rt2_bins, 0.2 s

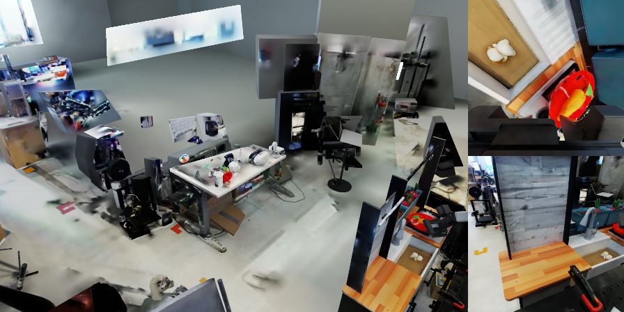R 444 -395 174, 39 -26 -88, 71 -53 47, 60. Camera 295 1574 1551, 62 -62 -49, -71 -71 0

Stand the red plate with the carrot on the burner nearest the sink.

0 120 134 148 128 127 128 48
